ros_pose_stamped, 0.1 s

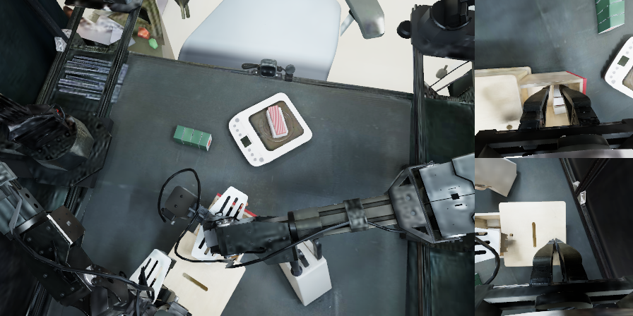R 291 -112 126, 17 44 -88, 93 -36 -1, 0. L 122 -58 62, -21 -19 -96, -92 35 14, 16. Camera 178 -6 745, -29 -4 -96, -16 99 0
right_pose: {position: {x: 0.2907, y: -0.1119, z: 0.1259}, orientation: {x: -0.801, y: -0.548, z: -0.198, w: 0.139}}
right_gripper: {position: 0.0000}
left_pose: {position: {x: 0.1217, y: -0.0578, z: 0.0619}, orientation: {x: 0.568, y: -0.810, z: 0.015, w: 0.142}}
left_gripper: {position: 0.0163}

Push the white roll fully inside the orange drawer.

right_pose: {position: {x: 0.2908, y: -0.1119, z: 0.1168}, orientation: {x: -0.802, y: -0.549, z: -0.192, w: 0.139}}
left_pose: {position: {x: 0.1207, y: -0.0605, z: 0.0583}, orientation: {x: 0.568, y: -0.810, z: 0.017, w: 0.143}}
left_gripper: {position: 0.0161}
